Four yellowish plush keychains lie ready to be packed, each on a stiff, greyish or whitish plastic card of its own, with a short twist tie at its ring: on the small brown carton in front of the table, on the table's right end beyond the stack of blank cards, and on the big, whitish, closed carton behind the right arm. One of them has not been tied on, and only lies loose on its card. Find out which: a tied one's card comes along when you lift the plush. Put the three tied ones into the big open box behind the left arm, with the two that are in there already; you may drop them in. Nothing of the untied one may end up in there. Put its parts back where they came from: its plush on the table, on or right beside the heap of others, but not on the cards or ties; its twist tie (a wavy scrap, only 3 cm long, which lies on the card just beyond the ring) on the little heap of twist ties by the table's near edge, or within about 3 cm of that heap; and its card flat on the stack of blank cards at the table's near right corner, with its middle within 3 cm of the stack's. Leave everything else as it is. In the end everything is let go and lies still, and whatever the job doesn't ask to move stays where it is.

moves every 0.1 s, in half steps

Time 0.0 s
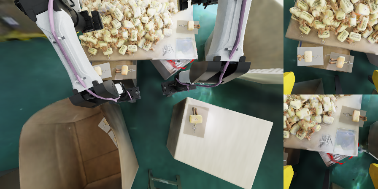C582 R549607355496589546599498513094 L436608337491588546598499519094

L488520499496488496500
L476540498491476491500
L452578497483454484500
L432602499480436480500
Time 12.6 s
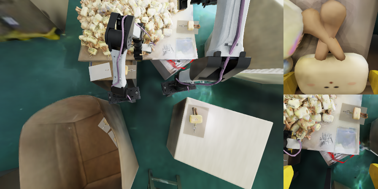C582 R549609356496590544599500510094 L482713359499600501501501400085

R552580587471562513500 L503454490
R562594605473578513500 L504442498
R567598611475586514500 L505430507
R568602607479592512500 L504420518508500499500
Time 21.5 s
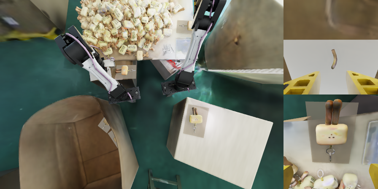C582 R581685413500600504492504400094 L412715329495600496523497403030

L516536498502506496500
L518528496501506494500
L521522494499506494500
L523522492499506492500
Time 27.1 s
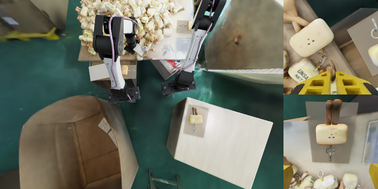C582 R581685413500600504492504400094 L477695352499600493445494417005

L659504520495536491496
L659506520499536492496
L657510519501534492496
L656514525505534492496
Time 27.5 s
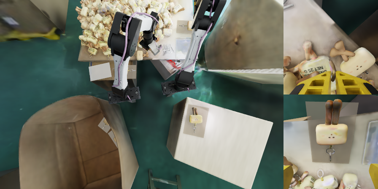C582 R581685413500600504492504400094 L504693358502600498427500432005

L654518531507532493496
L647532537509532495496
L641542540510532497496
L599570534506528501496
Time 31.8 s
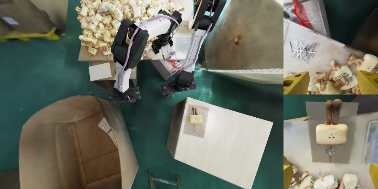C582 R581685413500600504492504400094 L521673341500600500409500459060

L475358361499506494510
L478364355501506494516
L480370351500504496511
L483380346500504496518
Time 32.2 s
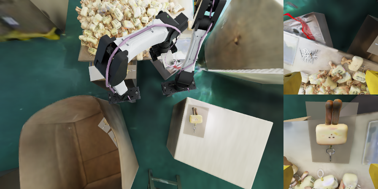C582 R581685413500600504492504400094 L521653321504600503406505465081

L485388344500504496513
L501404341500506498511
L519414345500508498500
L546434354500508498500
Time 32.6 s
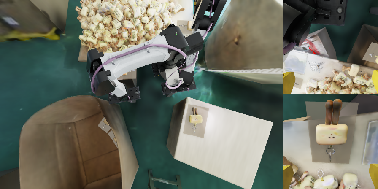C582 R581685413500600504492504400094 L526640295506600502403506477094

L562450363500508498500
L571476370500506500500
L579492375502506502500
L580500377504504498500
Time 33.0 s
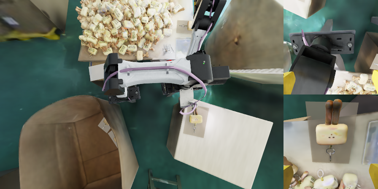C582 R581685413500600504492504400094 L540640273504600501401504488094

L584502378504504496500
L584510380505504494500
L586516382505502492500
L581530387507502493500
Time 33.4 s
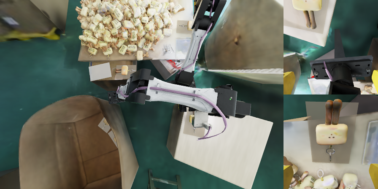C582 R581685413500600504492504400094 L556646252504600503400504496094

L579540389507502493500
L569548406509500495500
L560552421509500495500
L539538450508498497500
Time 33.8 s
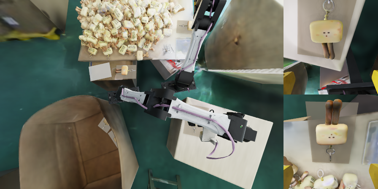C582 R581685413500600504492504400094 L569660236504600507400504500094

L523522468508498497500
L508496485506496497500
L501478494505496494500
L494470495
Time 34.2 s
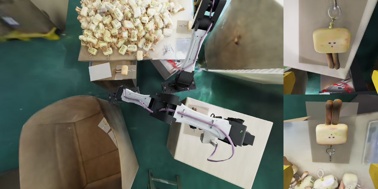C582 R581685413500600504492504400094 L572665234503600510400503499094

L494468495
L495470493
L495470493
L497470494
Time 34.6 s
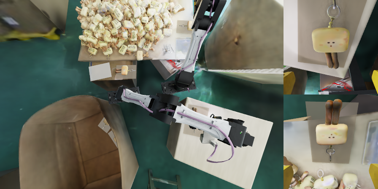C582 R581685413500600504492504400094 L571665233503599511400503498094

L498472496
L500474498
L502476500
L502480500
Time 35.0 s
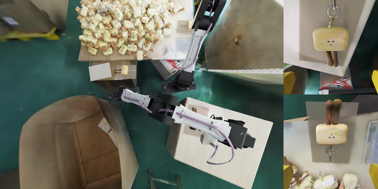C582 R581685413500600504492504400094 L571662233504599511400504498094

L502488500
hold
hold
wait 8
L502522500
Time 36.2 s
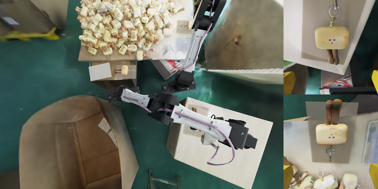C582 R581685413500600504492504400094 L571661233505599510400506498094

L502542498
L504570498500498500500
L511584495
L518580496497498492500
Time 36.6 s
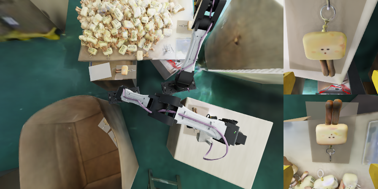C582 R581685413500600504492504400094 L569671234501599512400501498094

L525568494495496489500
L524564496495498489500
L524562496497498492500
L516562500499498494500
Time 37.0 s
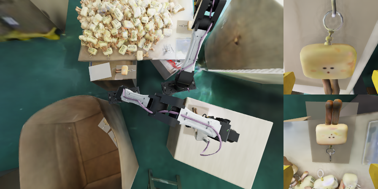C582 R581685413500600504492504400094 L571681233505599510400505498094

L514562501
L506554503
L504542504
L502538504502498504464
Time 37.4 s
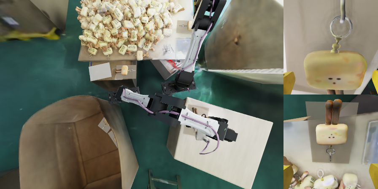C582 R581685413500600504492504400094 L573683232509599509400509498085

L497538506501498506464
L495538508503498506481
L495538508503498506500
L495536508501498506500
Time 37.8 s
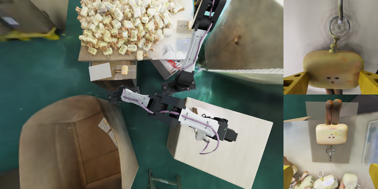C582 R581685413500600504492504400094 L573684232509599509400509498059

L495534508501498506500
L495532506501498506500
L495514506501498506500
L495494506501498506500
L495468506501498506500
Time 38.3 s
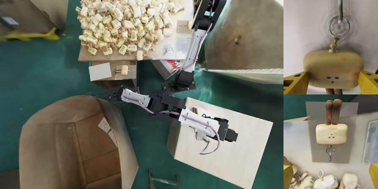C582 R581685413500600504492504400094 L573683232508599509400508498059

L495442508
L495432508
L495430506
L489450507
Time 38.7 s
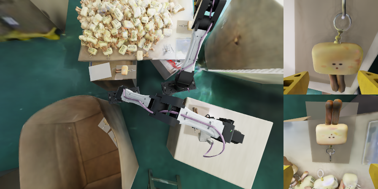C582 R581685413500600504492504400094 L574677232507599509400508497059

L489466507
L489476505
L496476504
L498476502
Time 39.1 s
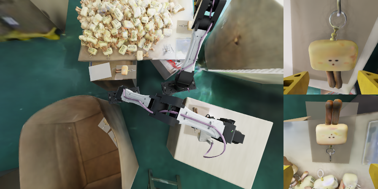C582 R581685413500600504492504400094 L573676233505599510400506497059

L500476502
L500478502
L502480500
L502482500
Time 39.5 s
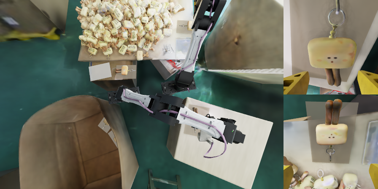C582 R581685413500600504492504400094 L573675233505599511400505497058

L502484498
L502486498
L502488498
L502490498
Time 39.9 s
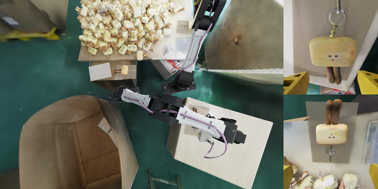C582 R581685413500600504492504400094 L573674233505599510400506497058

L500492498
hold
hold
hold
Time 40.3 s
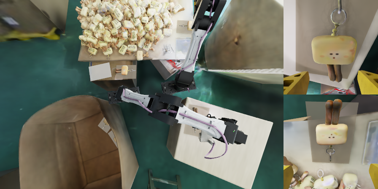C582 R581685413500600504492504400094 L573673233506599510400507497058

L498504500
L498504498
L498504500
L498504500
L498504500
L498504500
L498504500
L498504500500502500536
L498504500500502500536
L500500500500502500519
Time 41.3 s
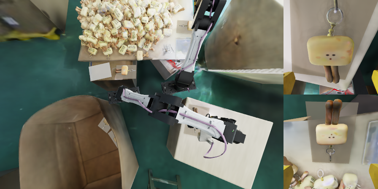C582 R581685413500600504492504400094 L572674233504599510400505497094

L504494498
L506494497
L506494497
L506514499
L508536501
L506560503
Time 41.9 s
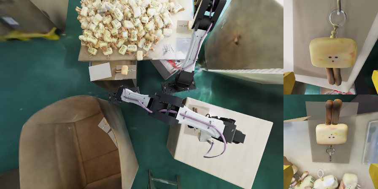C582 R581685413500600504492504400094 L573676233506599510400506497094

L503578506
L505576509
L509574509
L505562507
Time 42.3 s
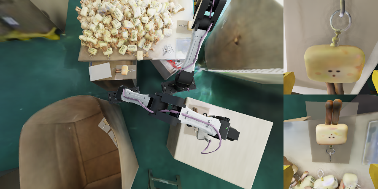C582 R581685413500600504492504400094 L573682234508599509400508497094

L499552506
L493548505503500506460
L489546507505500509460
L487546507505500511475
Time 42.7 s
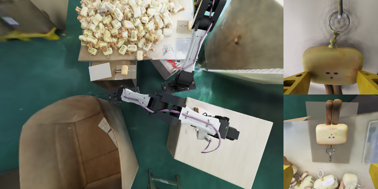C582 R581685413500600504492504400094 L575683233509599508401510497054

L489546507505500509494
L491544507505500509500
L491542507505500509500
L491538507503500508500
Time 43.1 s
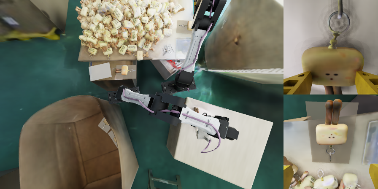C582 R581685413500600504492504400094 L575683233509599508400509497051

L491536507503500508500
L491536507503500506500
L491536505503500508500
L491536507503500506500
L491536507503500506500
L491536507503500506500
L491536507503500506500
L491536507503500508500
L491536507503500506500
L491536507503500506500
L491536507503500506500
L491536507503500506500
L491536505503500506500
L491536507503500508500
L485520507505500511527
L479504506507500513527
L486494503505500513532
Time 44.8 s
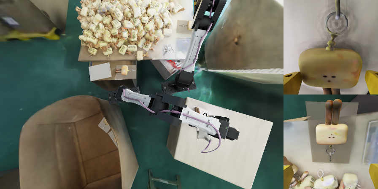C582 R581685413500600504492504400094 L575684233509599509400509497081

L496476498503500506518
L496470496502500504509
L503464494498500498500
L505472494
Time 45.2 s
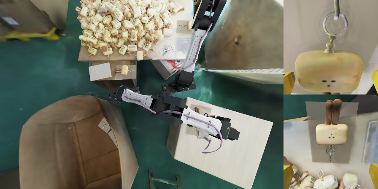C582 R581685413500600504492504400094 L575685234506599510400506497093

L504484496
L504490496
L502498498
L500506500
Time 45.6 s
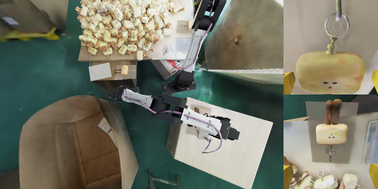C582 R581685413500600504492504400094 L575686233506599510400507497093

L498510500
L498510502
L498506504500500500500
L500498502
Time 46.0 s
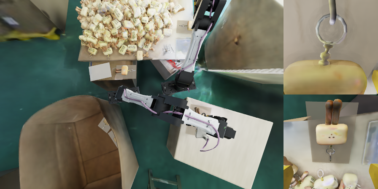C582 R581685413500600504492504400094 L574690234505599510400506497093

L502490500
L502486500
L502486500
L502486500
L502486502
L502486502
L502486502
L502486500
L504486500
L504488500
L504488498
L504488498
L508484499
L512480499
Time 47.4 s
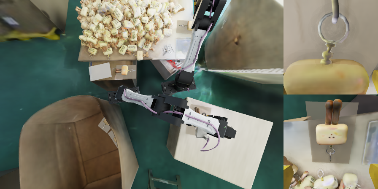C582 R581685413500600504492504400094 L575689234506599510400506497093

L510484497
L502494498
L494506499502500504460
L494508499502500504460
